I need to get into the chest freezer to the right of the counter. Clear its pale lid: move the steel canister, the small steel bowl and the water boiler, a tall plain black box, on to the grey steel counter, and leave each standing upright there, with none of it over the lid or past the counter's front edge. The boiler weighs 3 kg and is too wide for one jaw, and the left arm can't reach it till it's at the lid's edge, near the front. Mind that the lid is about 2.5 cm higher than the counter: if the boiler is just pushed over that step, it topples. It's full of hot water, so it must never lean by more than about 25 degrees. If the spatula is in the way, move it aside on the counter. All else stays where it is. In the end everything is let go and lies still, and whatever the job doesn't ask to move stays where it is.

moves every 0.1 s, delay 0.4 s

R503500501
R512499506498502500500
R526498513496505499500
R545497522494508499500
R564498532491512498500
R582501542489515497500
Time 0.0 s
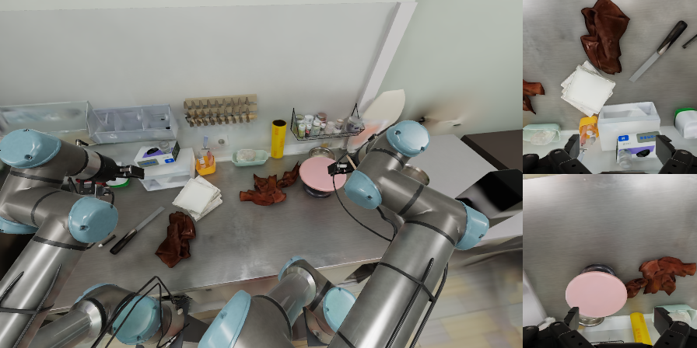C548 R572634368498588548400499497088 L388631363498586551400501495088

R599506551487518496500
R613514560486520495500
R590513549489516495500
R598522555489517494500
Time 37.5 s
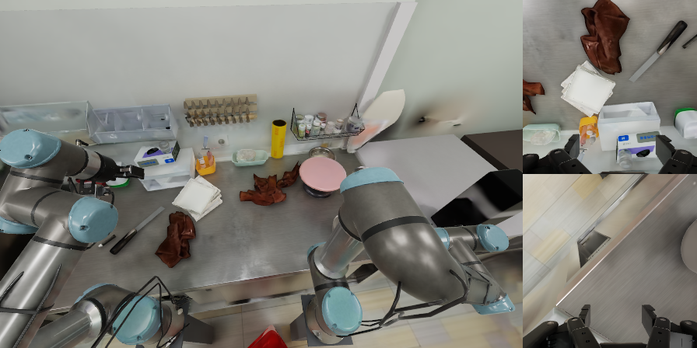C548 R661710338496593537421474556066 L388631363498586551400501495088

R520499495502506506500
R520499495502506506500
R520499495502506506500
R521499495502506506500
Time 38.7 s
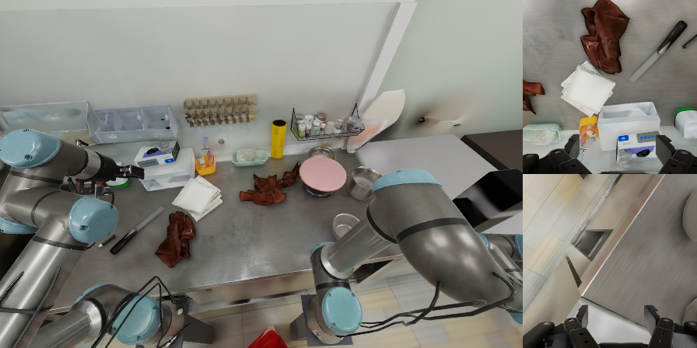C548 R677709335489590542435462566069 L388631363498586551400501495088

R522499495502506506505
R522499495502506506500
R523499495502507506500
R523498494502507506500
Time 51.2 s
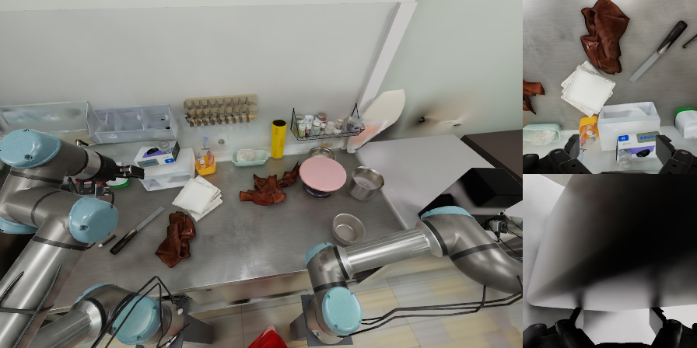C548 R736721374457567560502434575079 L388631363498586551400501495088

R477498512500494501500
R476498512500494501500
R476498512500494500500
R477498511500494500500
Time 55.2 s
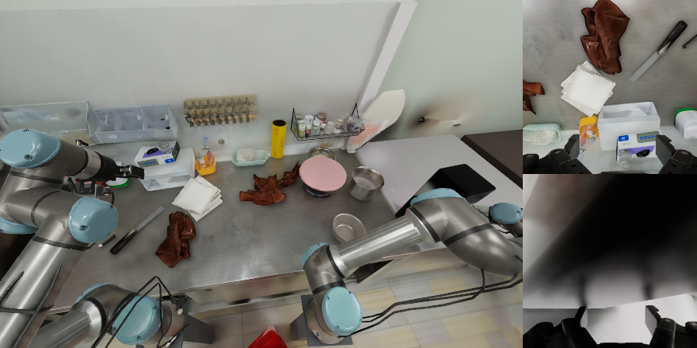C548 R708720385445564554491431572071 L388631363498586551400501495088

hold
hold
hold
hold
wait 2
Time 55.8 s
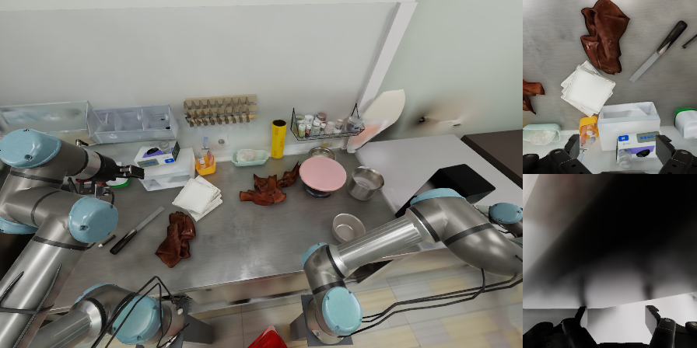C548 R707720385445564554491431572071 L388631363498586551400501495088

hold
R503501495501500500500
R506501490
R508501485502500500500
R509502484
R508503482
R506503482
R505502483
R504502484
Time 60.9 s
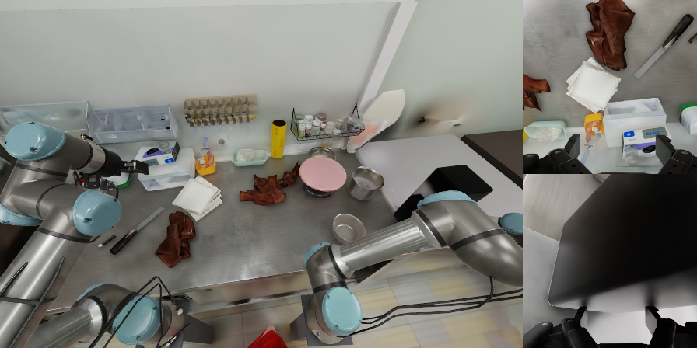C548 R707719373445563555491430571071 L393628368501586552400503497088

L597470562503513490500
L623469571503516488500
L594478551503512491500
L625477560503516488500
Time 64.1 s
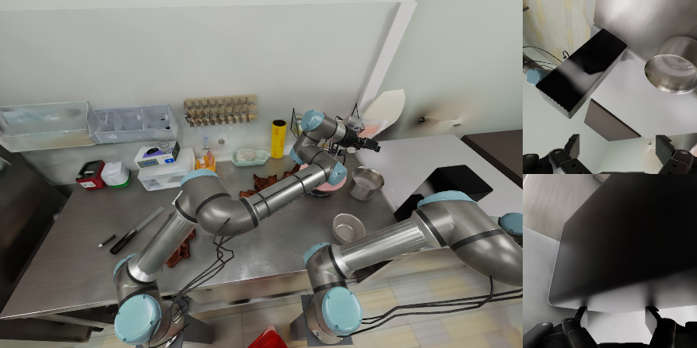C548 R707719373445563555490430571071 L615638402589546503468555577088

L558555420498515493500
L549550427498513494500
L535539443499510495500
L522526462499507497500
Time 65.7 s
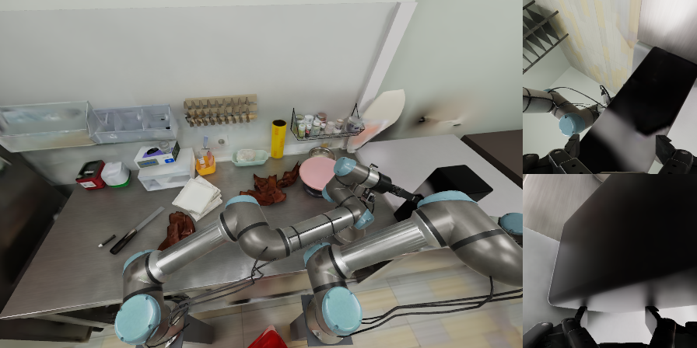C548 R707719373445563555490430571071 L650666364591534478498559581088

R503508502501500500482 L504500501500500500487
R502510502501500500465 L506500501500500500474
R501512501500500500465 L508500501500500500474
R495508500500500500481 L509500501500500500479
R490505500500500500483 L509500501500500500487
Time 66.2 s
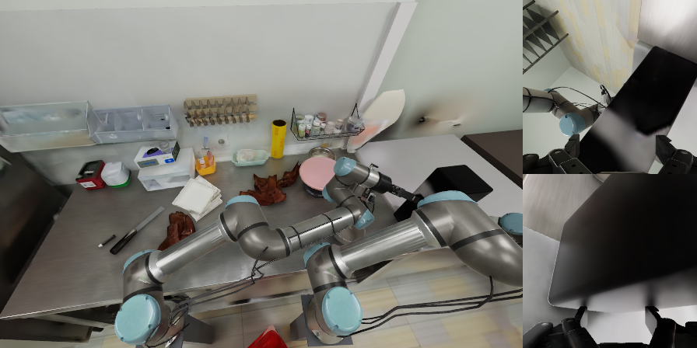C548 R707720373445563555491430570071 L650665364591534478498559581088

R484501499500500499500 L507500501500500500492
R480497498500500498500 L505500501
R478494498500500495500 L503501500
R477493498501500493500
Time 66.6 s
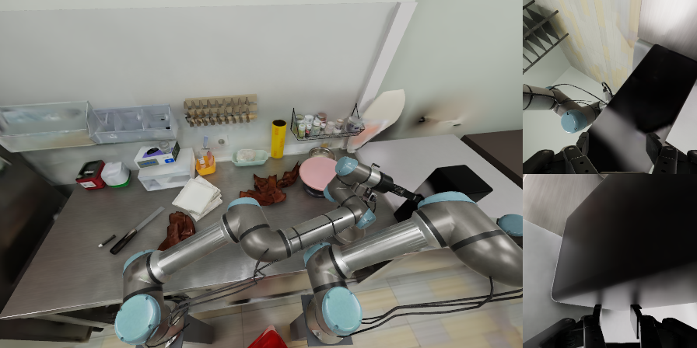C548 R707722373445563556490429570037 L652665364591534478498559581066

R481493499501500494500
R480493499501500492500
R480493499501500491500
R481493499501500490500
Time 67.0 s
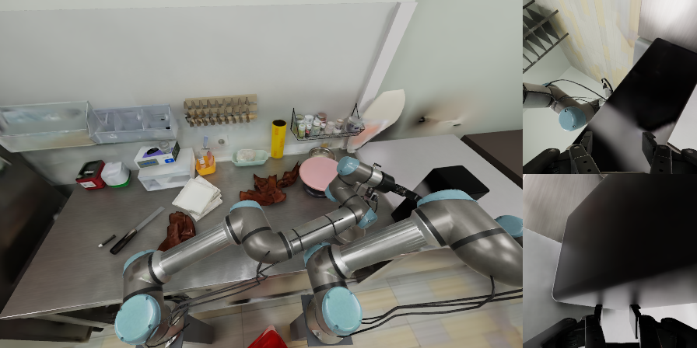C548 R703722372447563556489429570036 L653665365591534477498559581062

R481492498500500491500 L494501500501500500500
R482491498500500493500 L488502500502501500500
R486493499500500495500 L488501499
R485492499500499496500 L484499499503501499500
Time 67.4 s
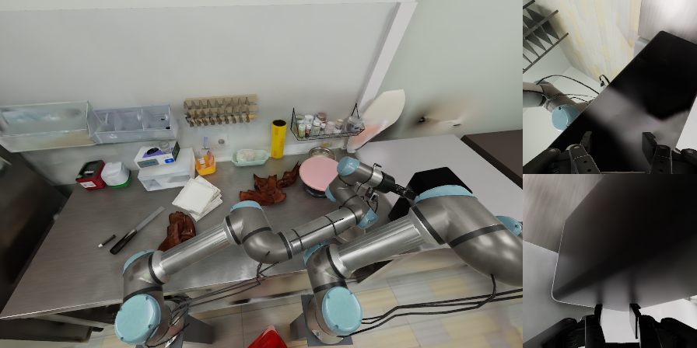C548 R699721372451566557485429569036 L653665365591534478498559581062

R485492499500499496500 L481500499503501499500
R487493499 L484499499503501499500
R486493499500500497500 L482500499503501499500
R485492499500500497500 L480501499503501499500
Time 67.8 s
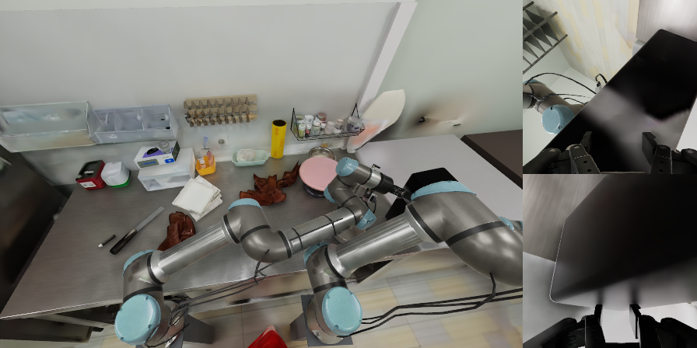C548 R695719371456569557480430569036 L652667364591535478498558581062

R487494499 L483500499503501499500
R486493499500500497500 L482500499503501498500
R485492499500500497500 L480500499503501498500
R487493500 L484499499503501498500
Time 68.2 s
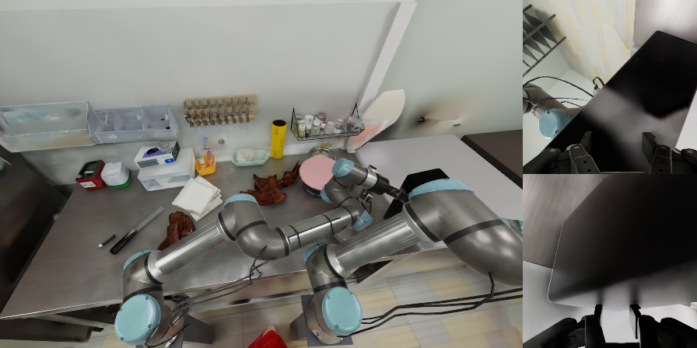C548 R692718371457570557478430568036 L648668364591535478499556583062

R485491499500500497500 L482498499503501499500
R484489499500500497500 L480497498503501499500
R486490499 L484496499
R485489499 L484495499
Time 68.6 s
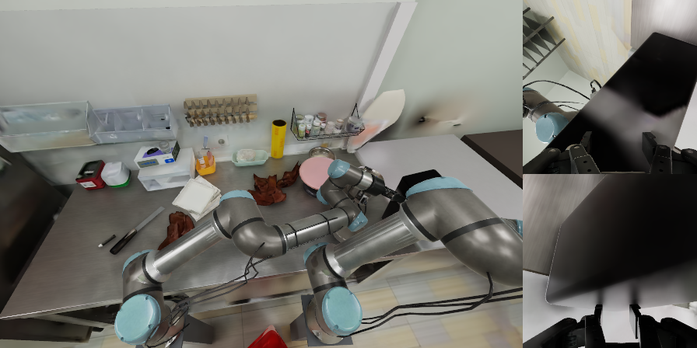C548 R690716371459571558476431568036 L644669363591535478500555584062

R483489499 L484493499
R482489499 L485491499
R480488499500499501500 L484490499
R479487499 L484489498499500499500
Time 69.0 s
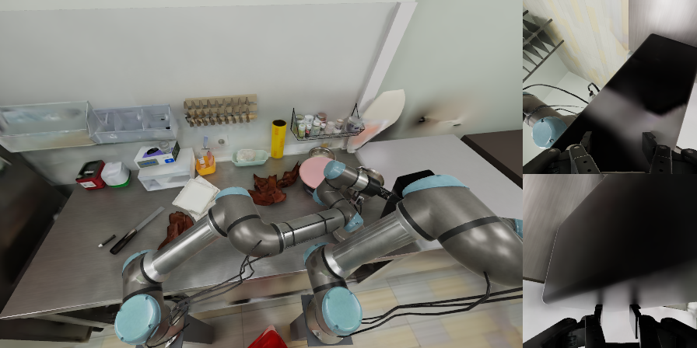C548 R687714370461572558475431568036 L640669363591535478500553585062

R479487499 L485490498
R479487499500500502500 L484489498
R478487499 L484489499
R479487499 L485490499499500500500
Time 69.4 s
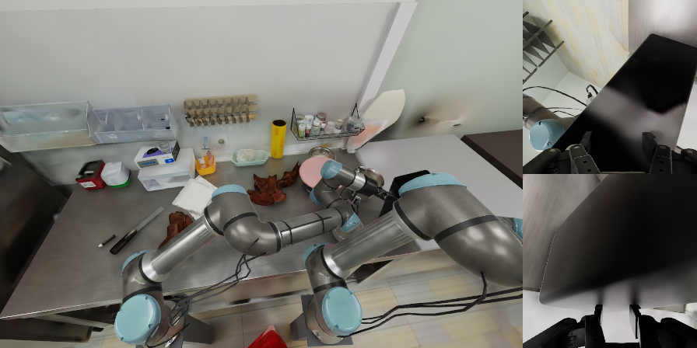C548 R683711370462572558474431568036 L637668363591535478501552585062

R479487499500500502500 L484489499
R479486498 L484489499
R480487498 L485490499499500500500
R479487498500499502500 L484490499
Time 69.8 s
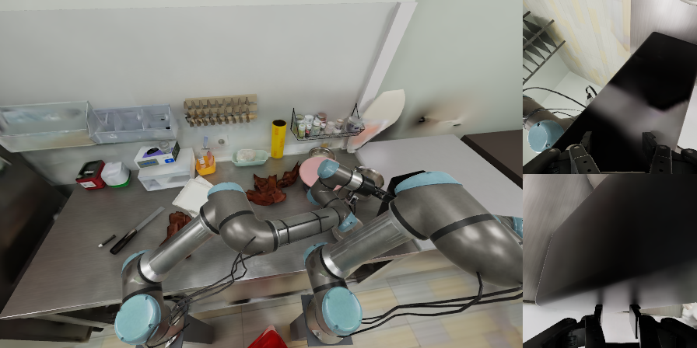C548 R679708369461572558475431568036 L633667362591534478501553585062

R480487498 L484490499498499500500
R480487498499500502500 L485490499
R487488499499500504500 L486491499
R493488500499500506500 L487493499
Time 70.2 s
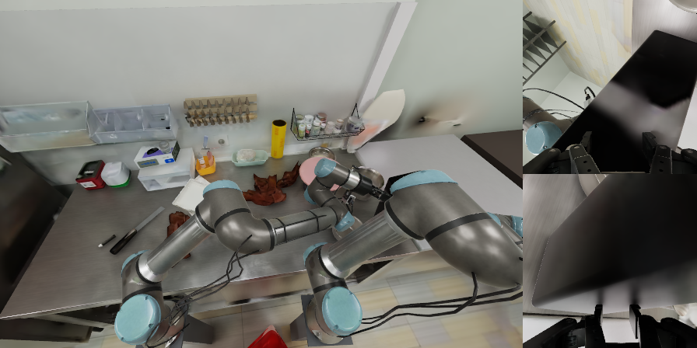C548 R674705369460571558475431568036 L630665362591535477500554584062

R499489501499500508500 L487494499
R504488501499500508500 L488495499
R506491501499500508500 L489496499
R507492501499500507500 L491496499
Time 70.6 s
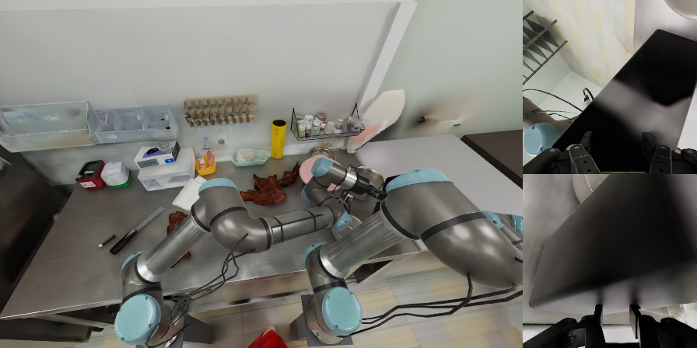C548 R671702368459570558477431568036 L627664361591535478500555584062

R507493501499500507500 L492496499
R507493501499500506500 L492497499
R507494501499500505500 L493497499
R505495501500500504500 L494497500
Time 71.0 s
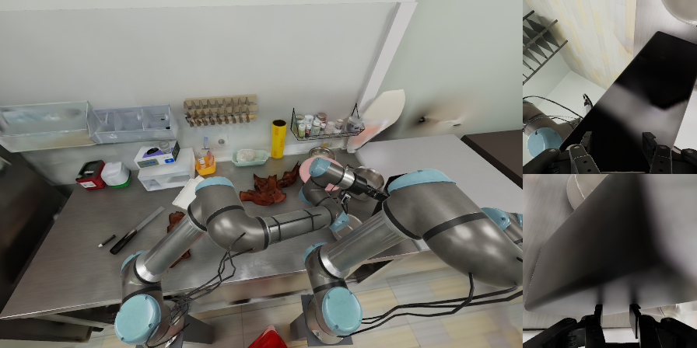C548 R671700368454568557481430569036 L624663361591535478499555583062

R505496501500500504500 L495497500
R504496500500500504500 L495496500
R504497500500500503500 L495496500
R504497500500500503500 L495497500
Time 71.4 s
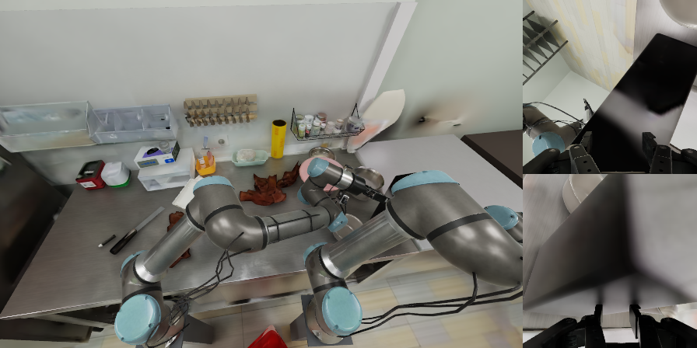C548 R673698368451567557484430569036 L623663360591535478499555583062

R504497500 L496497500
R503497500500499503500 L496498500
R503497501 L497498500
R503498500 L497498500
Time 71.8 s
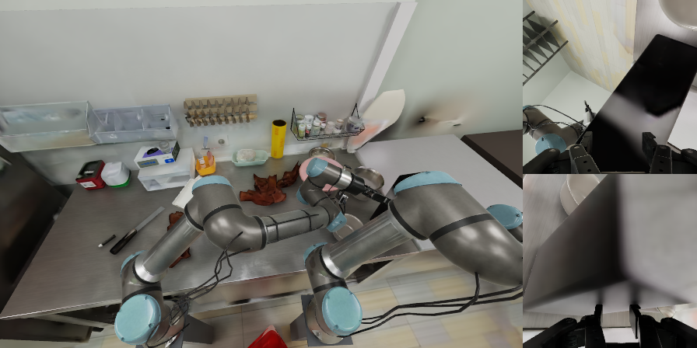C548 R674697369449565557487429569036 L622663360591535478499555583062

R503498500499500502500 L497498500
R503498500 L497498500
R503498501499500502500 L497498500
R503498501 L497498500
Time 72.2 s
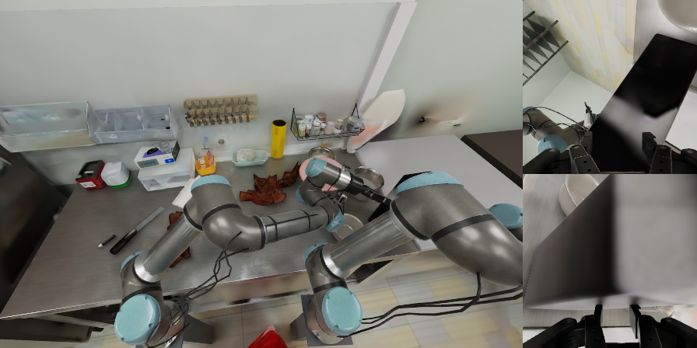C548 R675697369448564556488429569036 L621663360591535478499555583062

R503498501500500502500 L497498500
R503498501 L498498500
R503498501500500502500 L498498500
R503498500 L498498500
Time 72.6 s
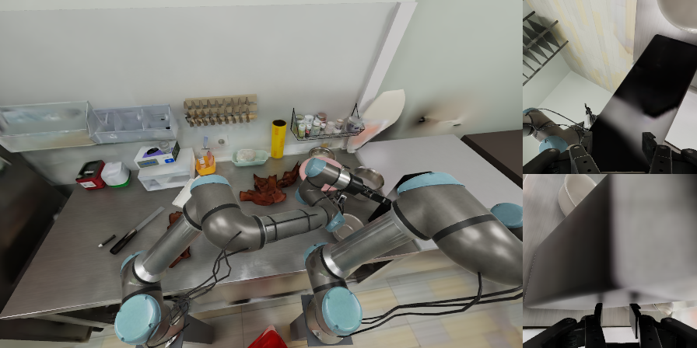C548 R676696369447564556489429570036 L620663360591535478499555583062

R502499500 L498498500
L498498500
L499498500
hold
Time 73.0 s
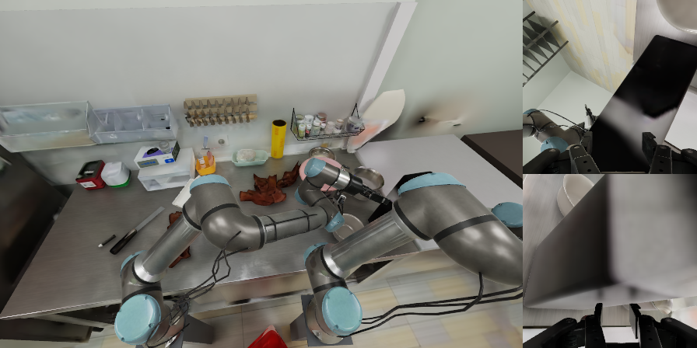C548 R677696369446563556490429570036 L620663360591534478499555583062

hold
hold
hold
hold
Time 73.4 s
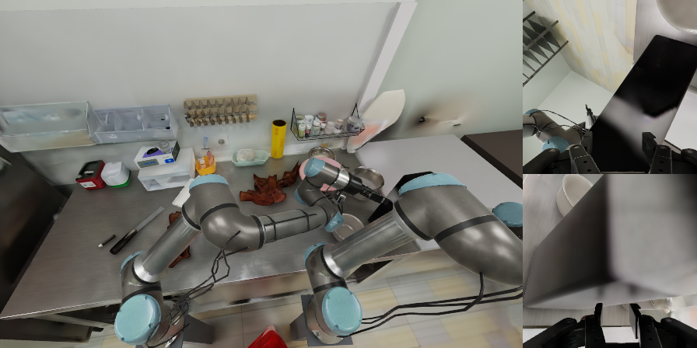C548 R677696369446563556490429570036 L619662360591534478500555583062

R504500498500500500518 L497500500500500500509
R508500496500500500518 L495500499500500500509
R511500495500500500518 L492500499500500500509
R512500494500500501517 L491500499500500500509
R512500494500500500520 L491500499500500500514
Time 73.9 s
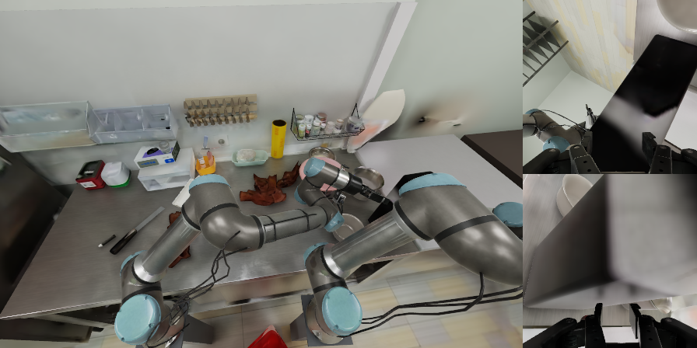C548 R677696369446563556490429570036 L619662360591534478500555583062

R512500494500500500518 L492501499500500500509
R511500494500500500518 L492501499500500500509
R510500495500500500517 L493501499500500500509
R509500495 L493500499500500500505
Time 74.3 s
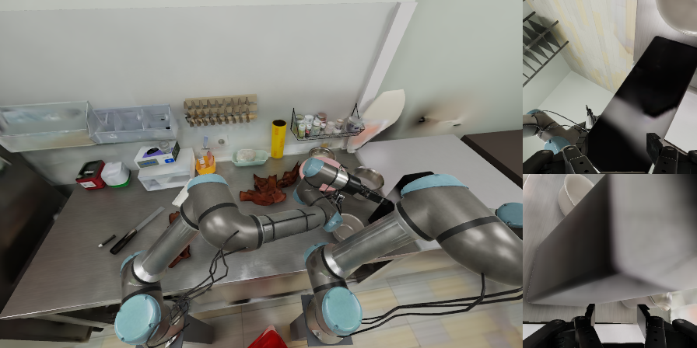C548 R680696368445562556491429570053 L618662360591534478500555583071

R509500495 L494500500
R507500496 L495500500
R506500496499500500517 L495500500500500500508
R506500497499500500518 L496500500500500500508
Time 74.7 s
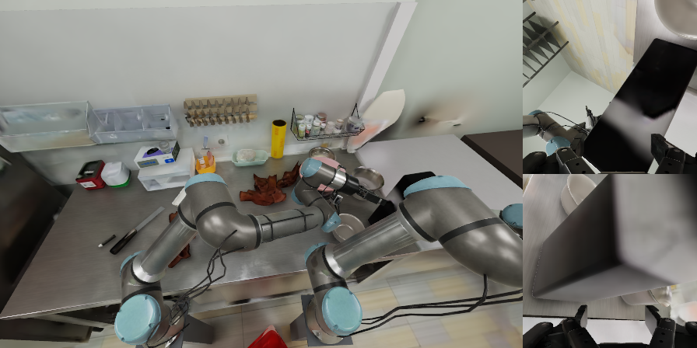C548 R682696367446562556491429570071 L616662360591534478500555583079

R505500497499500500518 L496500499500500500509
R505500497500500500517 L496500499500500500509
R505501498 L496500499500500500506
R504501498 L497500500
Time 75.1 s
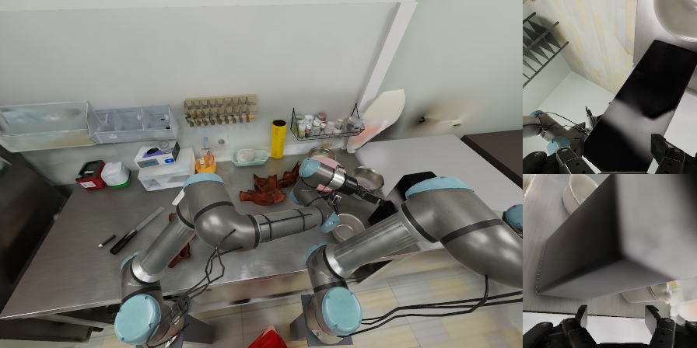C548 R684695366446562556491429570071 L615662360591534478500555583079

R504501498 L497500500
R504500498 L497500500
R504500498 L497500500
R504500498 L497500500
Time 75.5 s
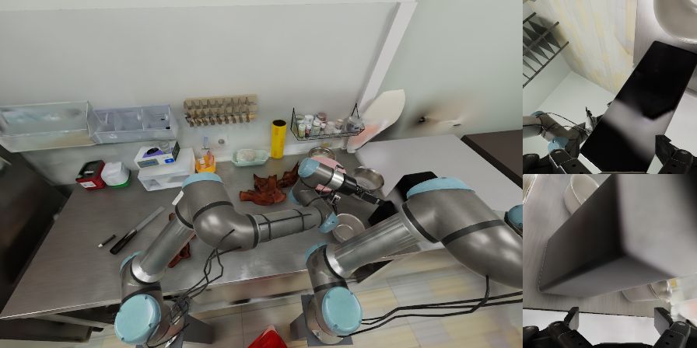C548 R685695365446562556491429570088 L614662359591534478500555583087

R504500498 L497500500
R503500498 L497501500
R503500498 L497501500
R503500498 L497501499
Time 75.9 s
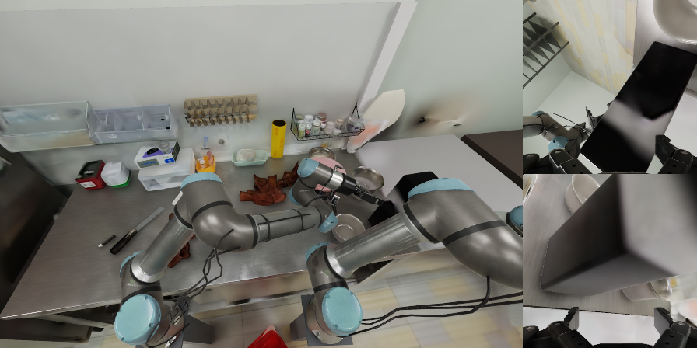C548 R686696365446562556491429570088 L613662359591534478500555583087

R503500498 L498500499
R502501498
R502501499
hold
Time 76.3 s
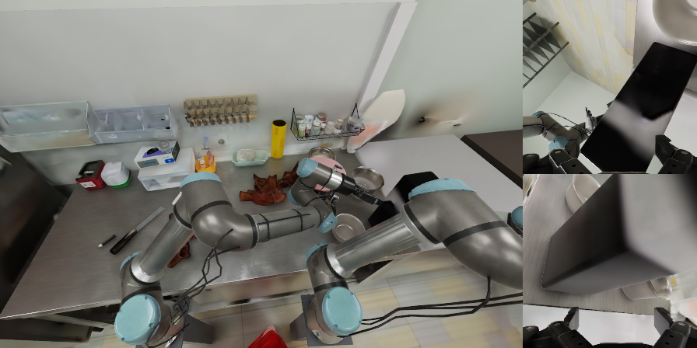C548 R687695365446562556491429570088 L613662359591534478500555583087

hold
hold
hold
hold
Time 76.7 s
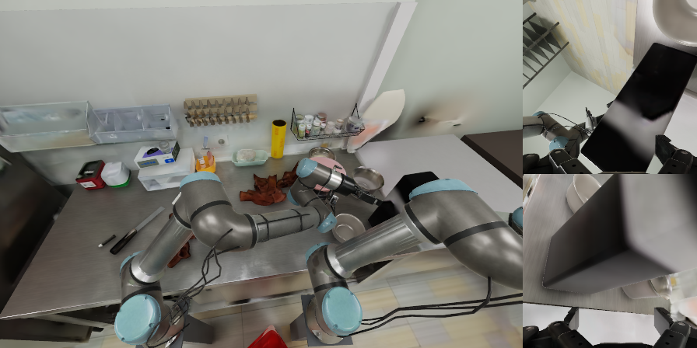C548 R688696364446562556491429570088 L612662359591534478500555583087

hold
hold
hold
hold
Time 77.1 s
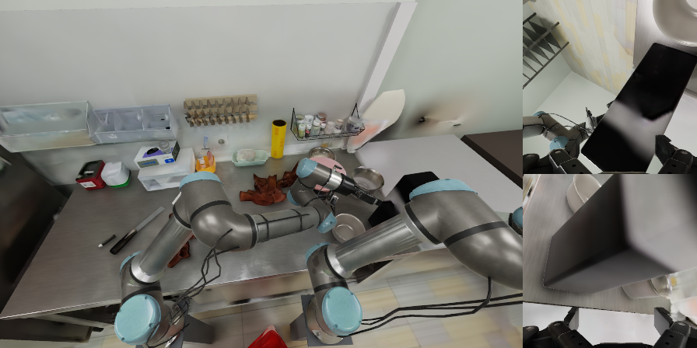C548 R688696364446562556491429570088 L612662359591534478500555583087

hold
hold
hold
hold
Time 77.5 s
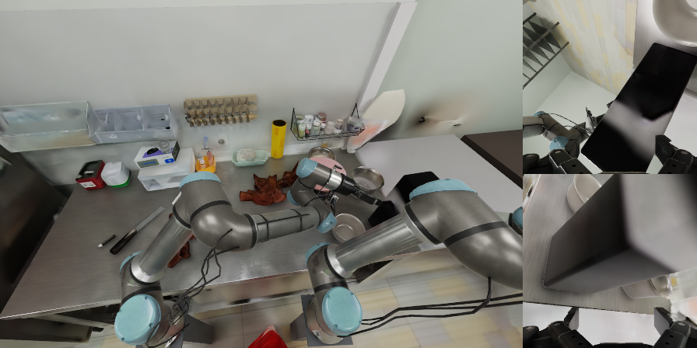C548 R688696364446562556491429570088 L612662359591534478500555583087

hold
hold
hold
hold
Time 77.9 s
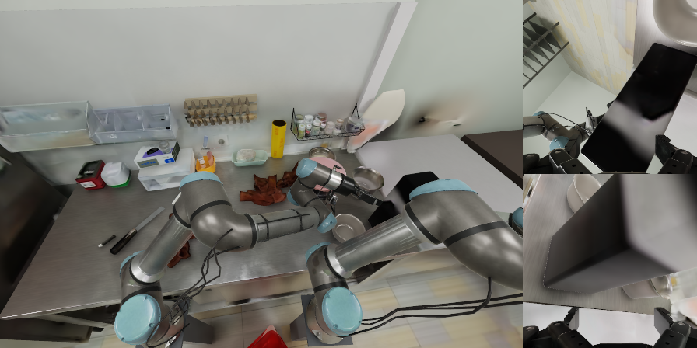C548 R688696364446562556491429570088 L612662359591534478500555583087

done
